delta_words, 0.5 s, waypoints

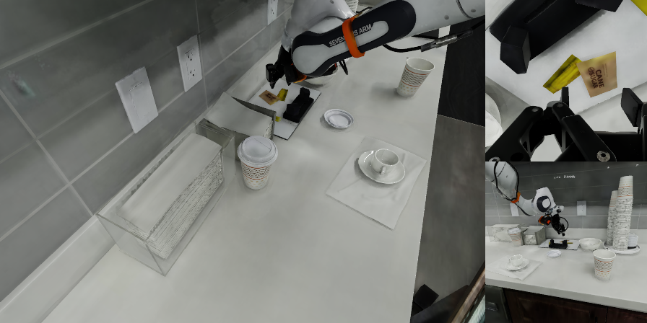R 128 494 796, -13 93 35, -94 0 -34, 55. Camera 576, 0 74 67, 100 -1 0

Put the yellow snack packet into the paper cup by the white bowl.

R right 10 away 25 cw 39 close 10
